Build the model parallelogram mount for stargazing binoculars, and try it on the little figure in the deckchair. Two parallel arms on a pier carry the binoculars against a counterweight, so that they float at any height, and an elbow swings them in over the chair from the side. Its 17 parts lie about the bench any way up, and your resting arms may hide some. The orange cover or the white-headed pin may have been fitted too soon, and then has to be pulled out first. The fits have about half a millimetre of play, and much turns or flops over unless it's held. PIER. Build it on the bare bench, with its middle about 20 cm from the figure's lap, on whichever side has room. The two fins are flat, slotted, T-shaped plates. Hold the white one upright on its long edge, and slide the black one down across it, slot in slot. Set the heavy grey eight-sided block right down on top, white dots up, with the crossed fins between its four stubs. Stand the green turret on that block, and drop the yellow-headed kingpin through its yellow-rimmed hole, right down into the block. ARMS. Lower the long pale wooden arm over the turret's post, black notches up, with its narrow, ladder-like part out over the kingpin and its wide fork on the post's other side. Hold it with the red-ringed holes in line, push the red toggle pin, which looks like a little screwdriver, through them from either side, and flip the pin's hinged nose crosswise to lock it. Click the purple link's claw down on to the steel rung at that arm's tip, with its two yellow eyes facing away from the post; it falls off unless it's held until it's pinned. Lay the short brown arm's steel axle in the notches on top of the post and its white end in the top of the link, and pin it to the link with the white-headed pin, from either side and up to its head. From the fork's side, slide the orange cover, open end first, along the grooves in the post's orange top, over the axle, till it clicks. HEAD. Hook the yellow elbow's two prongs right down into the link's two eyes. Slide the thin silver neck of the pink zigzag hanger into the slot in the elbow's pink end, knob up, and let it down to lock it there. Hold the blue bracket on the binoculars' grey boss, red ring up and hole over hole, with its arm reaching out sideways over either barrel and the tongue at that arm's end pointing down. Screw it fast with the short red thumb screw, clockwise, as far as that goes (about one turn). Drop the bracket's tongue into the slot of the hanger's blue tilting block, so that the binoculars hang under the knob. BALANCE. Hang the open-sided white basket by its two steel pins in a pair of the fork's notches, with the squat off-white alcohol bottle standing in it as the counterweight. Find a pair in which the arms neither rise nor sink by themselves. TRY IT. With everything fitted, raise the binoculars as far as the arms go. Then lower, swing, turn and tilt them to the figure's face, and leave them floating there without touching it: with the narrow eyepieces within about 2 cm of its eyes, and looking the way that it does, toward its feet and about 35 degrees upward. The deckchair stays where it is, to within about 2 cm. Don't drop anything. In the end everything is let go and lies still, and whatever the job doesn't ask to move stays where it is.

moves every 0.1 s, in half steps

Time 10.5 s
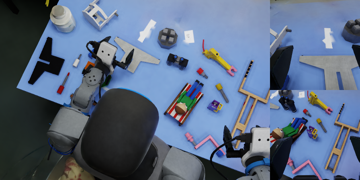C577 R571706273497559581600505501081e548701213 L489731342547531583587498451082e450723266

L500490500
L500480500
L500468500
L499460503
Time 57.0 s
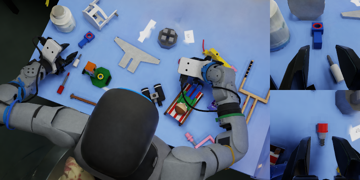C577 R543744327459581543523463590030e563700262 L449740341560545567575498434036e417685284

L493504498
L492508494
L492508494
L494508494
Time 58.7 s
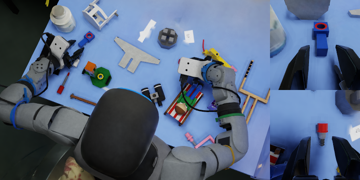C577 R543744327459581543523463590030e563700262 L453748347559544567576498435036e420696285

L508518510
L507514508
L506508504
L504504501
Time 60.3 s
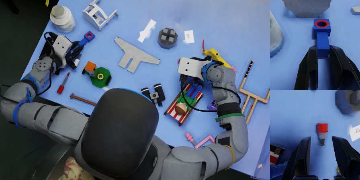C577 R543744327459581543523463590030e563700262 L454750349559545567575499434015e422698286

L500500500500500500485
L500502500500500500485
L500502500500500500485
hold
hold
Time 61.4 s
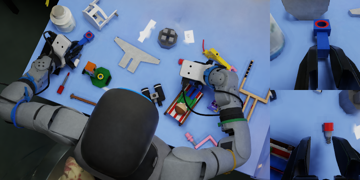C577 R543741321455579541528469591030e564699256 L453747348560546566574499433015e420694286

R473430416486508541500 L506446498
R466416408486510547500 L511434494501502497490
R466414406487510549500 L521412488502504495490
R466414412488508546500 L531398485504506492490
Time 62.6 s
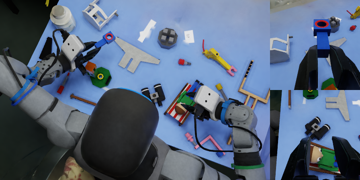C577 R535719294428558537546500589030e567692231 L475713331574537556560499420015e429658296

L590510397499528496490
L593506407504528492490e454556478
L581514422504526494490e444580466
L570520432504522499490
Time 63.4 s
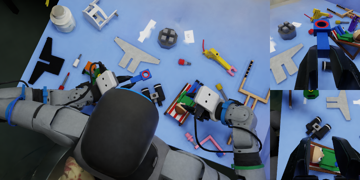C577 R535719293427558537546501589030e567692231 L500721308588528538540496408015e419689286

L535592454501514504490
L530602458501514504490
L521594463501512502490
L518578466501510502490
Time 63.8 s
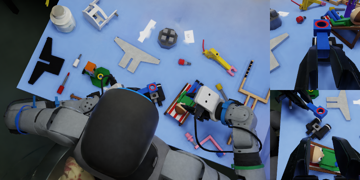C577 R535719293427558537546501589030e567692231 L504737303590529533535498406015e423704280

L514554472500508500490
L513536476499506498490
L509516482
L506504485
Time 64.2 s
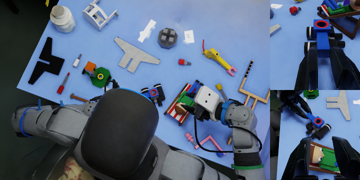C577 R535719293427558537546501589030e567692231 L506744301590529532533499406015e426708278

L504498488
L507496489
L506496487
L506494487
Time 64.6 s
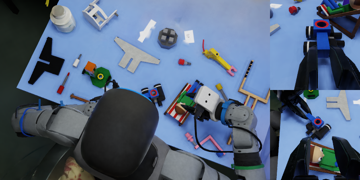C577 R535719293427558537546501589030e567692231 L506744300591529531533499406015e426708278

L505494490
L504494492
L502498495
hold
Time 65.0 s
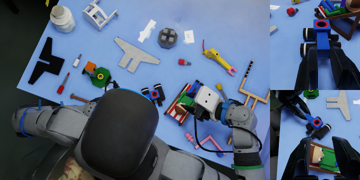C577 R535719293427558537546501589030e567692231 L506743299591528530532498405015e426709278

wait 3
L500504500
L501506502501502497490
L501506502
L499504503
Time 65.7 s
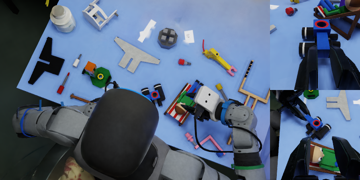C577 R535719293427558537546501589030e567692231 L506744299592527530531498405015e427709278

hold
hold
hold
hold
hold
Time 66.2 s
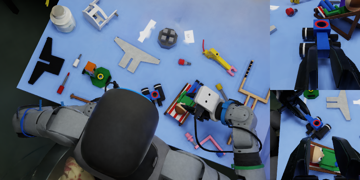C577 R535719293427558537546501589030e567692231 L507744299592527530531498405015e427709278

hold
L498504501
L498508501503500501490
L500510500
L502510499
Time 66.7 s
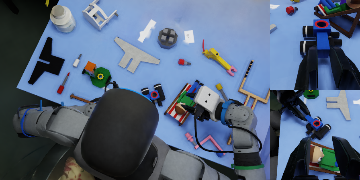C577 R535719293427558537546501589030e567692231 L506745300592527530531499405015e427709278

L502508499
L500508500
L502506499
hold
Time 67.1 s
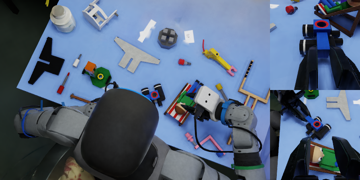C577 R535719293427558537546501589030e567692231 L506746300592526530531499405015e428710277

hold
hold
hold
hold
R500504506500500494514
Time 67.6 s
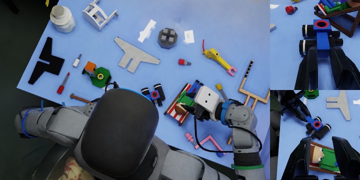C577 R535719293427558537546501589033e567692231 L507746300592526530531499405015e428710277

R498508513500500487514
R498516524497500472508
R496524531495502460500
R496532537491504448500
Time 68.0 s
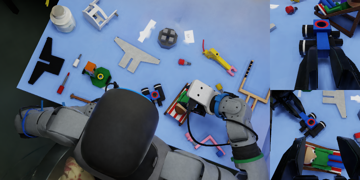C577 R534720298438569536545494589044e569690238 L507746300592526530531499405015e428710277

R497540539489506444500
R501544540486508441500
R502548537486508441500
R504548537486508439500
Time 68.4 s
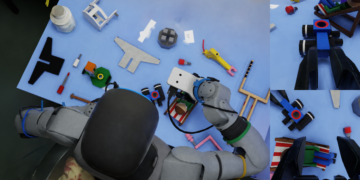C577 R532725307464587533542483589044e569688256 L507746300592526530531499405015e428710277

R507548538487508439500
R510544535489510444500
R515538531491510448500
R515526526494508458500
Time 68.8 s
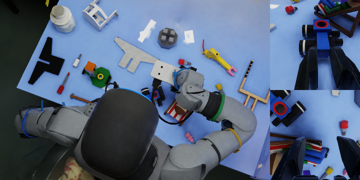C577 R531731312493596527537477590044e562686275 L507746300592526530531499405015e428710277

R513518525497506465500
R512516528499506466500
R507514533498504465500
R502520535495504455500
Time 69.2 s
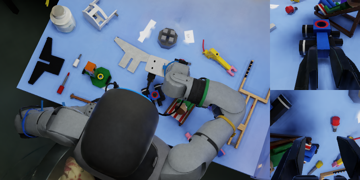C577 R532733318513595527532470590044e554682284 L507746300592526530531499405015e428710277

R501526534491506450500
R505528534491508448500
R514524542495508447500
R517516543498508450500
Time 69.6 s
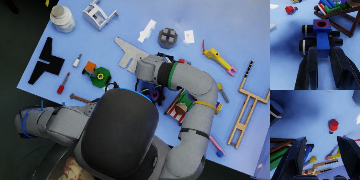C577 R529739322539590520524469592044e536678293 L507746300592526530531499405015e428710277

R517510545503506454500
R520502540505504466500
R521496535506502475500
R520488529507500483500
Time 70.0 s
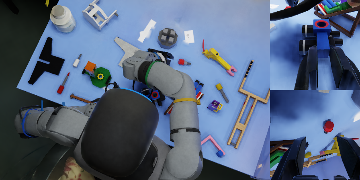C577 R530742326553583517521468592044e524680295 L507746300592526530531499405015e428710277

R512486523509498489500e479492501
R511484520508498493500
R506488513506500494500
R506490513506498494500
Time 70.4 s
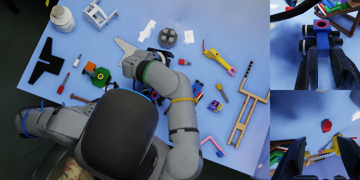C577 R530741327554582517521467592044e522679294 L507746300592526530531499405015e428710277

R508486516508498493500
R507488514506498494500
R506492511
R504496505
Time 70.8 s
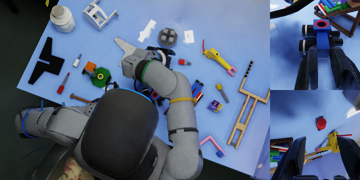C577 R532740329557580520519463591044e521679294 L507746300592526530531499405015e428710277

hold
hold
hold
R505508502501502502490
R511516507501502502490
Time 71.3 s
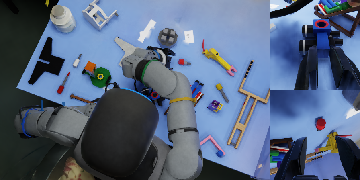C577 R532740329556580520519463591037e521679294 L507746300592526530531499405015e428710277

R521528512500504500494
R526536514500506500500
R526538514
R530532515
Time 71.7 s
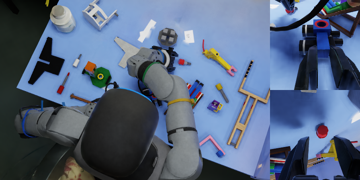C577 R535747331556581519522464591034e521684293 L507746300592526530531499405015e428710277

R525526512
R520522510
R515516507
R515512506
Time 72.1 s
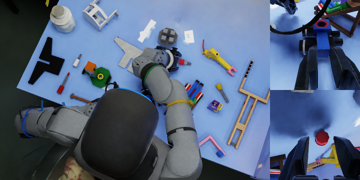C577 R538750332556581519522464590034e520688292 L507746300592526530531499405015e428710277

R510506503
R504502501
hold
hold
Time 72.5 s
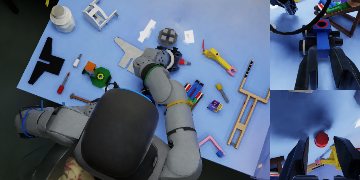C577 R539751332556581519522464591034e520689292 L507746300592526530531499405015e428710277

hold
hold
hold
R502500499499502498465
R502500499499502498465
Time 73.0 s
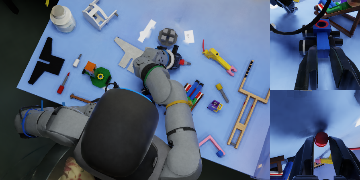C577 R539751332557580519522463590019e520689292 L507746300592526530531499405015e428710277

R503500501500502500479
R500500500500500500482
R498502501500500500482
R498502501500500500482
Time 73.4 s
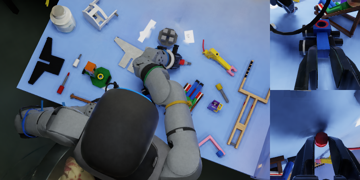C577 R539751332557580519522463590018e520690291 L507746300592526530531499405016e428710277

hold
hold
hold
hold
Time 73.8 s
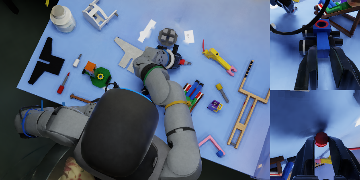C577 R539751333557580519522463590018e520689291 L507746300592526530531499405016e428710277

R499490498
R499480498
R499470496
R496468495
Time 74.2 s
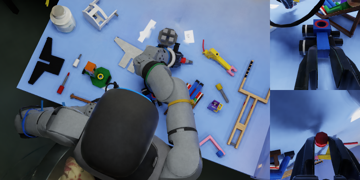C577 R540747333558580519522463590018e522685293 L507746300592526530531499405016e428710277

R491468486497498510490
R485468475497496516490
R478470461494492525490
R464474451494488532490
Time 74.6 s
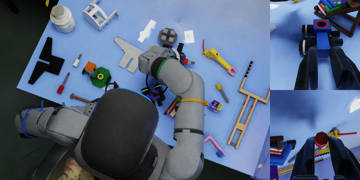C577 R540741329551584519523466591018e532677294 L507746300592526530531499405016e428710277

R459474442493484541490
R451472438494480544490
R444468430493476553490
R435466423491472560490
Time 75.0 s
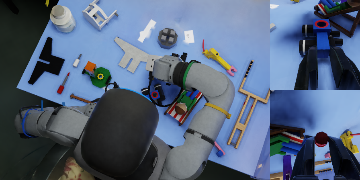C577 R537737318527594519523475594018e548670289 L507746300592526530531499405016e428710277

R432466426492470568490
R427468428490468571490
R429476440490468571490
R430478456494466570490
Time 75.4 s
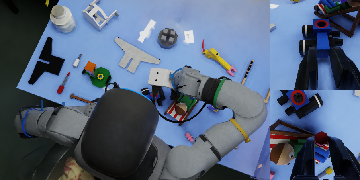C577 R529733306487598513518490598018e562666278 L507746300592526530531499405016e428710277

R435486471495468567490
R440488480497470565490
R444490492498472562490
R453488497499476558490
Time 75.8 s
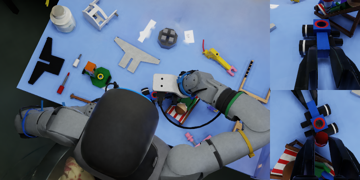C577 R521734302451587503506500600018e567670270 L507746300592526530531499405016e428710277

R458486502500478551490
R464484506502482544490
R471482508505488532490
R472482503505490526490e501528496
